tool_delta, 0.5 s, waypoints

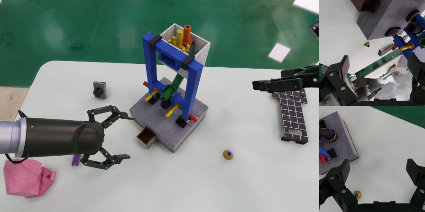R 262 409 299, -36 78 52, 90 13 43, 92. L -86 478 174, 73 65 23, 16 -48 86, 93. Camera 651, -3 87 49, 100 3 0

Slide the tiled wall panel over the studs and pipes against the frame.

R364625546469500536501 L492474478542528460501
